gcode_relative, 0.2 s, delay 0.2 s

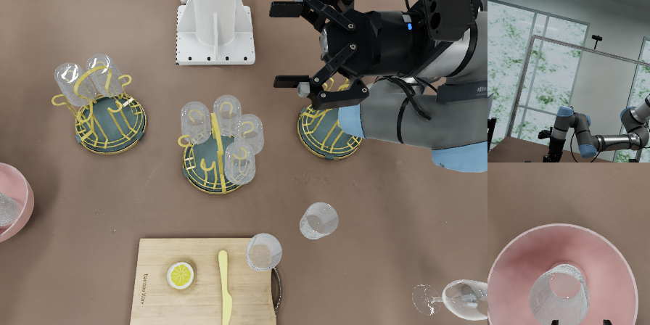R 570 -568 158, 3 6 -100, -51 -86 -6, 45. L 565 53 542, -1 -100 0, -97 1 25, 88. Camera 834 -16 815, -40 9 -91, 7 100 7

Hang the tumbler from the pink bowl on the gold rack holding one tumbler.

T1 G91 G1 X1.2 Y-3.3 Z-11.0 A0.0 B0.0 C-0.2 S37.2
